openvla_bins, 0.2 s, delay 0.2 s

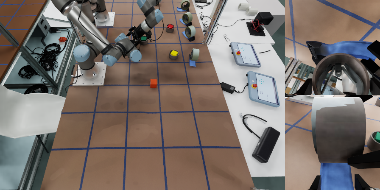R -104 -357 1226, -20 -36 91, 94 -33 7, 54. L -114 -426 1188, -73 38 57, 31 93 -22, 88. Camera 989, -1 -50 -86

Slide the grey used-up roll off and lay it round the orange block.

128 128 128 128 128 128 39 127 129 129 128 128 128 254
